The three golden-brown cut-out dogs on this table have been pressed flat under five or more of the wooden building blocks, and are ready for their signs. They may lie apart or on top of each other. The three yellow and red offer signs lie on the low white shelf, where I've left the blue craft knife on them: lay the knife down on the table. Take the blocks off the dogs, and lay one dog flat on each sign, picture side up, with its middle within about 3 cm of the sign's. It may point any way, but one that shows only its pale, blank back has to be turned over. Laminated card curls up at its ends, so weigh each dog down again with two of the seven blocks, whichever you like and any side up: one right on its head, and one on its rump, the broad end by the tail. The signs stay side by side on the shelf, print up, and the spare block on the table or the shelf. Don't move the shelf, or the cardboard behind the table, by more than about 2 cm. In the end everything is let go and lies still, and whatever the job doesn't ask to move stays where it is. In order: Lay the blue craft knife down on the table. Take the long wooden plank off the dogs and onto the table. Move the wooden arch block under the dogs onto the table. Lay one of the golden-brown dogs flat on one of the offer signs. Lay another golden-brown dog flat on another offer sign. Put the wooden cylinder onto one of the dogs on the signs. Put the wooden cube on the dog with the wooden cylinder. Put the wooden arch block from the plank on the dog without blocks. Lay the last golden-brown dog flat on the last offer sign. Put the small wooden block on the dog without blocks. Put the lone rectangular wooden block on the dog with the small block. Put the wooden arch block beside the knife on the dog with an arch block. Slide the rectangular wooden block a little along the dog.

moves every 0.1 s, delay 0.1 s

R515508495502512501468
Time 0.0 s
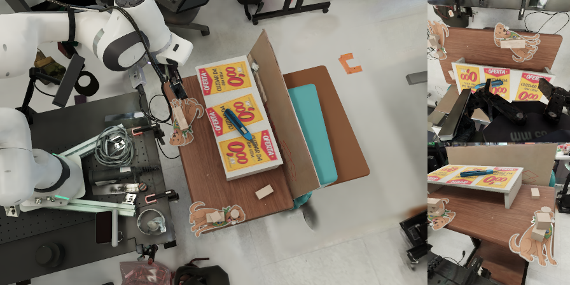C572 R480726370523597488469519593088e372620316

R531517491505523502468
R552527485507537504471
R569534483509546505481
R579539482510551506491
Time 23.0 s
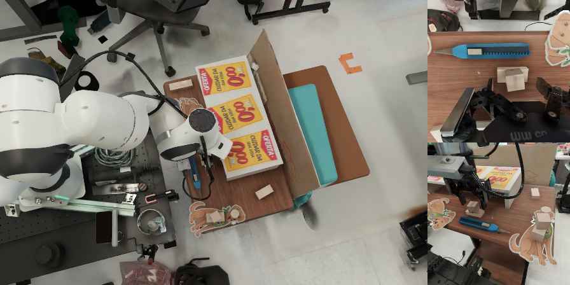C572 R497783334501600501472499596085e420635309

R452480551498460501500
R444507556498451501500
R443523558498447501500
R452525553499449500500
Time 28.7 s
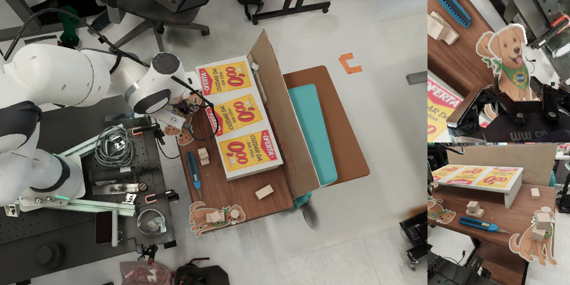C572 R473769369500600502410499543062e404627318

R527473522498528501490
R537492535500538503490
R534500531501532504490
R542507542502537505490
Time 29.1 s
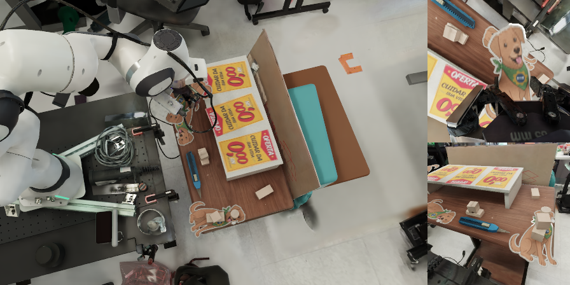C572 R481758375504600499425504566062e399625319

R550511547501543505490
R559512555501550504490
R564513561501554504490
R566515563500555505490
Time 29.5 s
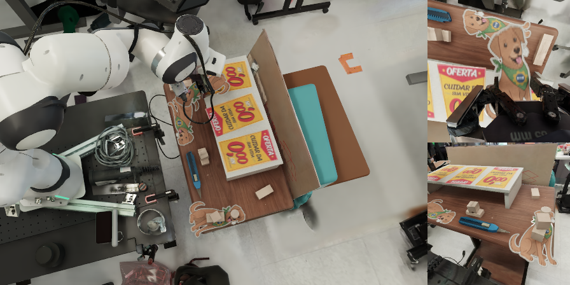C572 R495759388504600501462501592062e415633321

R558520553500543505490
R550525544499530504490
R533525527499517503490
R520521513498509503490
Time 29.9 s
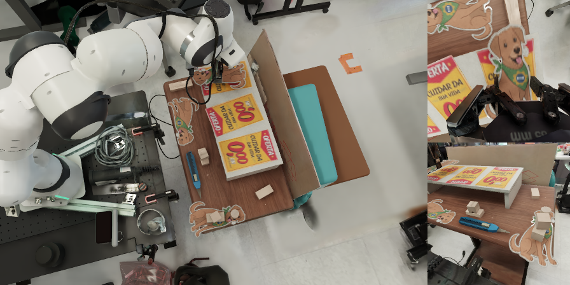C572 R510764404502600501503499600062e429646330

R511515504498504503490
R506508500498502502490
R504504499
R502502499
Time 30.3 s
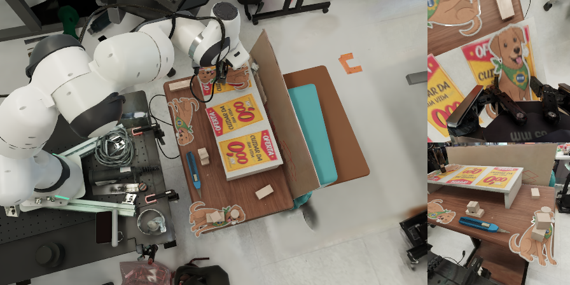C572 R514770406502600501509499600062e433652333

hold
hold
hold
hold
hold
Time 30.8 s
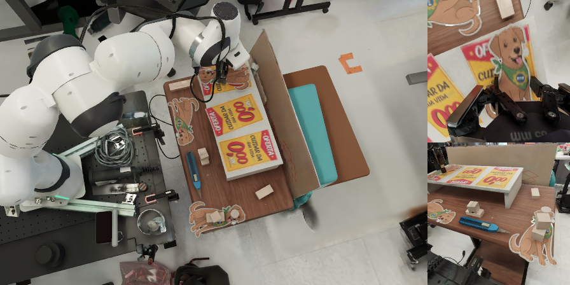C572 R514770406501600501509499600062e434652333

hold
hold
hold
hold
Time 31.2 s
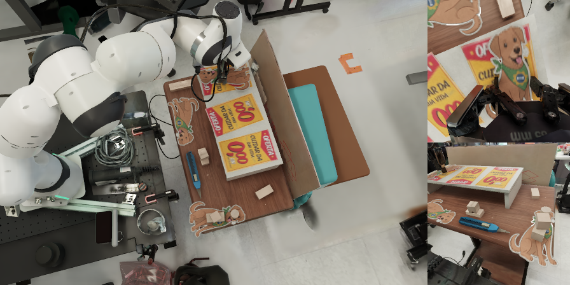C572 R514770406501600500509500600062e434653334

hold
hold
R499500499500500501518
R499500499500500501518
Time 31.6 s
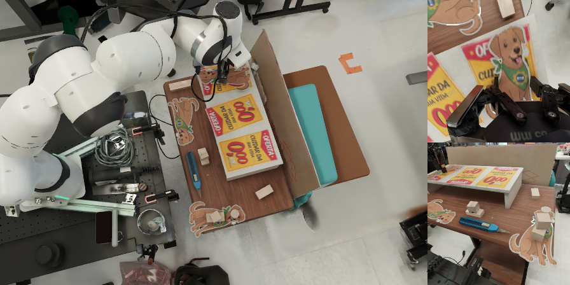C572 R514770406501600499509501600062e434653334

R499499500501500501518
R499498501501500500509
R494487496501498500508
R488476490501496500508
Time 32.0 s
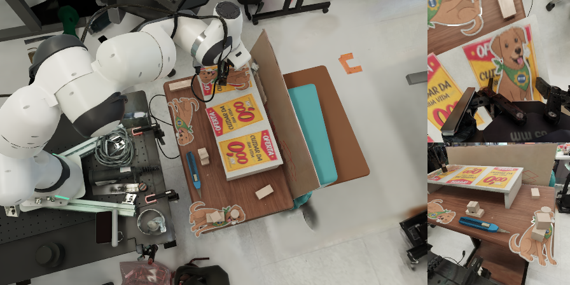C572 R514770406500600499509501600081e434653333

R475475477501479500506
R462477464501462501500
R452484453501451501500
R448490448501446500500
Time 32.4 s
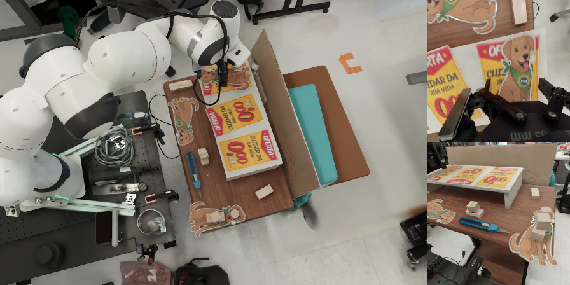C572 R510766402499600499487501599088e431648330

R446494446502443499500
R444496447501442499500
R444496447501441498500
R444496448501441498500
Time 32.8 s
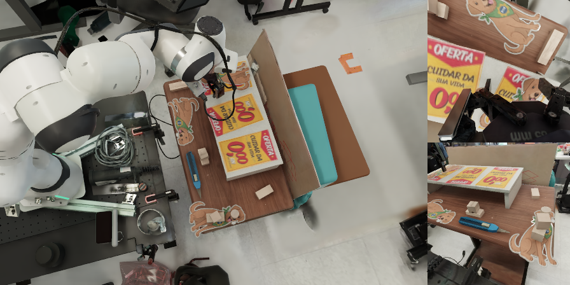C572 R498766389498600499435499576088e424639321

R445498448502441497500
R447501448501441497500
R453518452501453496500
R458535457500464496500
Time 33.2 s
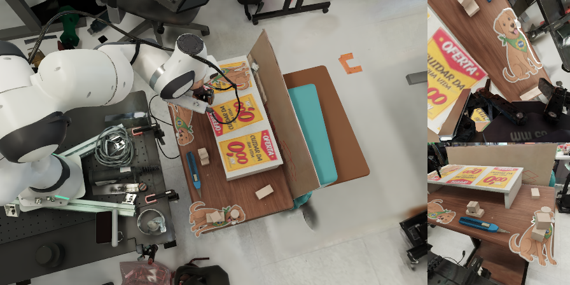C572 R485767376497600500404497527088e415632315

R470547470500478497500
R481553482500487497500
R491538493502493497500
R495524502503497498500
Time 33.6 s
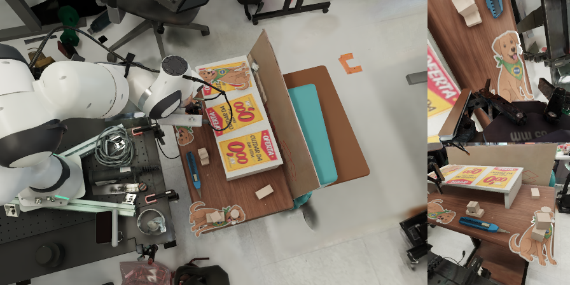C572 R476780366498600498400498504088e415632313

R497510506503499498500
R499500506502500497500
R501497505501500496500
R501496504501500496500
